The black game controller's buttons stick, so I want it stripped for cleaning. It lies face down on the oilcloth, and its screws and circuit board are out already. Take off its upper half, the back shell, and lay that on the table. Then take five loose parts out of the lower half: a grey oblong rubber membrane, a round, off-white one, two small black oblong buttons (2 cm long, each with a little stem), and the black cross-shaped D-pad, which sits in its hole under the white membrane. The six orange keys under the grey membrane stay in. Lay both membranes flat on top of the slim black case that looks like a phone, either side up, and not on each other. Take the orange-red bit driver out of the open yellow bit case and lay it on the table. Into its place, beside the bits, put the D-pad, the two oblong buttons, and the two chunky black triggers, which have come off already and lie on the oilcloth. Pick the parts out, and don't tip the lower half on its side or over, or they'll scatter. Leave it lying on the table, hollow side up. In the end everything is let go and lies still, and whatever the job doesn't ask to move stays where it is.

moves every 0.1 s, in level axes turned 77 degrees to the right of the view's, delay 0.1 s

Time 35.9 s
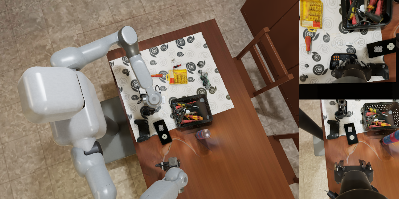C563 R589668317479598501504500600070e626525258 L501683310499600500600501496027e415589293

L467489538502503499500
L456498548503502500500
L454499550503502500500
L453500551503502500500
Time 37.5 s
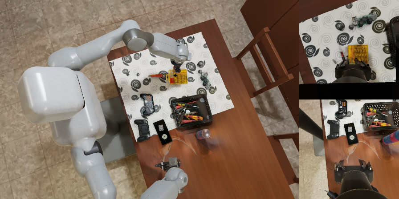C563 R589668317479598501504500600070e626525258 L446688369502600509598500481030e436551301

L500515499500500500488e490515500
L499507500500500500490e489509500
L502502500
L502499501
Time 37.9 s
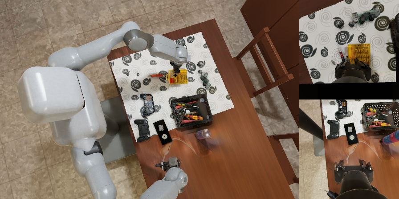C563 R589668317479598501504500600070e626525258 L446693369501600509598501481023e435556301

L502499500
hold
hold
hold
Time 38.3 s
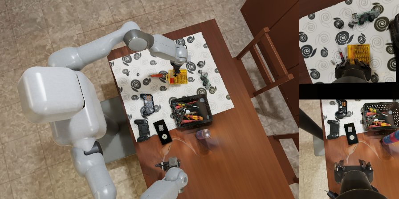C563 R589668317479598501504500600070e626525258 L446692369502600509598500481023e435555301

hold
L501492499502499499513
L501484499505498499513
L500487499502488498509e473492493
L502495496497479497500e469509494
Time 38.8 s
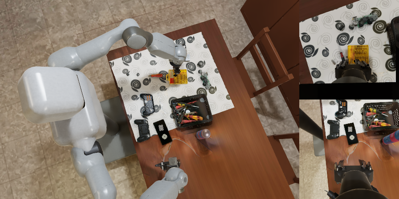C563 R589668317479598501504500600070e626525258 L446688369501599513599500488035e430554300

L505500496495472494500
L506498499496470494500
L505498499496468493500
L509497498495466491500e451585470
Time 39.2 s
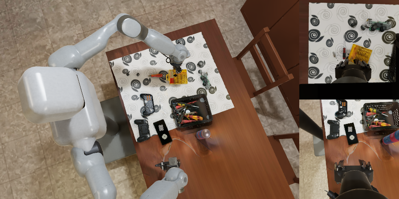C563 R589668317479598501504500600070e626525258 L446688367502600509597497522035e415564295

L509496498495463491500e471579472
L506496498494461491500e485566476
L505498496494463491500
L505499497495466493500
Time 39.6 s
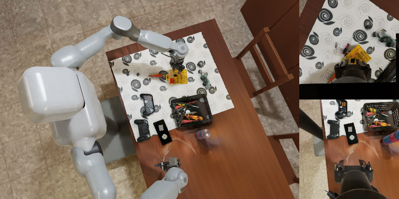C563 R589668317479598501504500600070e626525258 L449687366508600504575491566035e404590286

L503498496495467494500
L505498496495468494500
L503499496495472495500
L503499496496476495500e503524489
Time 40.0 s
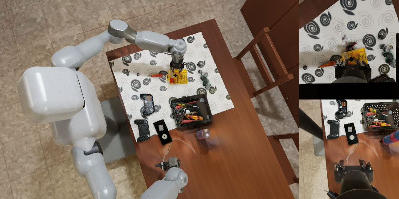C563 R589668317479598501504500600070e626525258 L451686366515599503532493595035e403601281

L502500497497483496500e504523489
L503501497498488497500
L502500499499494499500
hold
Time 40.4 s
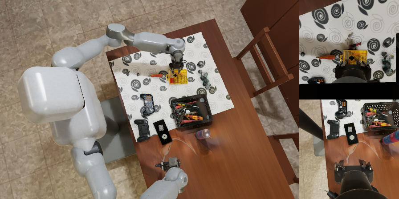C563 R589668317479598501504500600070e626525258 L451685365518598503514494599035e404606278

hold
hold
L501508499498500500500
L503516499497501500500
L503519499e516517500
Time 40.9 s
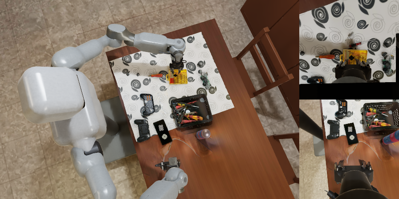C563 R589668317479598501504500600070e626525258 L452687365518598502514495599035e405607279

L501519498e514520496
L503511497499499499484
L500503499500499499484
L499499501500500500488
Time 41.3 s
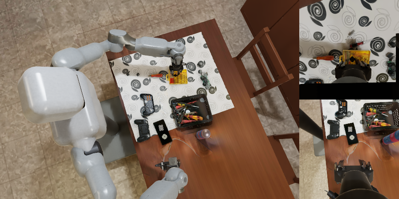C563 R589668317479598501504500600070e626525258 L453692364518598501514497599029e409612279

L499500501500500500493
L500501500500500500493
L500500500500500500493
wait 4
L499494501
L498488501500500501490
L496489504502501511490
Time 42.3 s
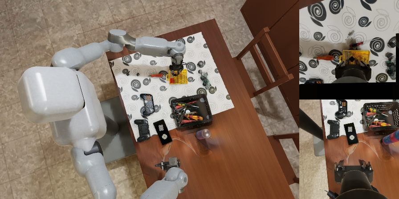C563 R589668317479598501504500600070e626525258 L453691365517598500514497599026e410611279

L494495507504502520490
L498498507505505524504e516492514
L494500507505505527500
L495502506503503521490
